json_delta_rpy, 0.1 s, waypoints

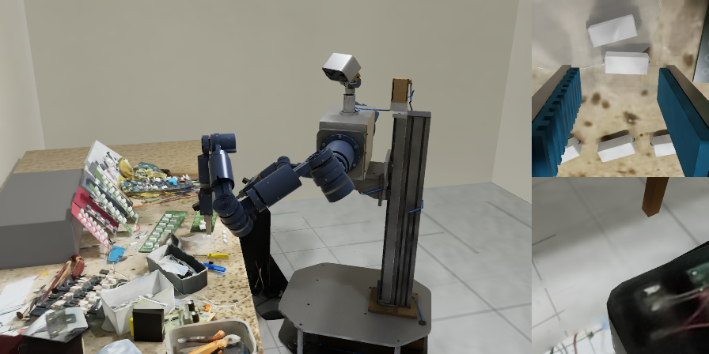R 648 -414 -162, 76 -1 -65, 0 -100 1, 92. L 487 367 37, -1 0 -100, 30 -96 0, 34. Base. Head 53 43. Camera -171 1953 851, 26 -90 -34, -96 -27 0

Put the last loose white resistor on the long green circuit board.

{"right": {"position": {"x": 0.3, "y": 0.1, "z": 0.8}, "rotation": {"roll": 0.0, "pitch": -0.1, "yaw": 0.0}, "grip": 0.99}, "left": {"position": {"x": 0.3, "y": -2.9, "z": -11.2}, "rotation": {"roll": -0.5, "pitch": -0.2, "yaw": 0.2}, "grip": 0.36}, "head": {"pan": -0.3, "tilt": -0.1}}
